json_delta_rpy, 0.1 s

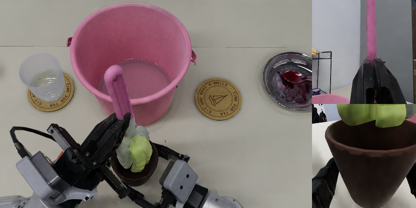R 247 -19 77, 48 87 -9, 88 -48 0, 73. L 243 -12 307, 60 -59 54, -71 -70 2, 2. Camera 82 -59 693, 42 2 -91, 4 -100 0

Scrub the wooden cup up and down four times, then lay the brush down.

{"right": {"grip": 0.39}, "left": {"position": {"x": 0.4, "y": 0.3, "z": -14.1}, "grip": 0.00}}
